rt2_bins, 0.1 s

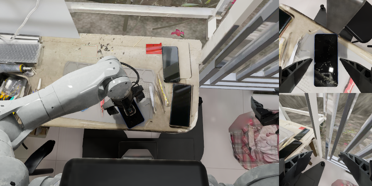R 250 -411 145, 74 31 -60, 39 -92 1, 79. L 221 46 23, -21 -12 -97, -49 87 0, 79. Camera 106 -4 925, 18 1 -98, 3 -100 0

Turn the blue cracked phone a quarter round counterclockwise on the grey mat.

0 128 128 128 128 128 128 0 129 128 127 128 128 128 5
